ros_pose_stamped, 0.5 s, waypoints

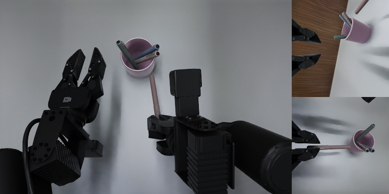R 325 3 121, 25 28 -93, 10 -96 -26, 14. L 463 160 192, 88 -5 -47, -4 98 -18, 33. Camera 301 14 702, 14 4 -99, 0 -100 -4
right_pose: {position: {x: 0.3245, y: 0.0033, z: 0.1214}, orientation: {x: -0.981, y: -0.035, z: -0.131, w: 0.137}}
right_gripper: {position: 0.0135}
left_pose: {position: {x: 0.4630, y: 0.1597, z: 0.1925}, orientation: {x: -0.062, y: 0.854, z: -0.066, w: 0.512}}
left_gripper: {position: 0.0331}

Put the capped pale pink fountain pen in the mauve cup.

right_pose: {position: {x: 0.3740, y: 0.0360, z: 0.1866}, orientation: {x: -0.939, y: 0.196, z: -0.020, w: 0.281}}
right_gripper: {position: 0.0000}
left_pose: {position: {x: 0.4452, y: 0.2163, z: 0.1943}, orientation: {x: -0.033, y: 0.857, z: -0.083, w: 0.508}}
left_gripper: {position: 0.0343}
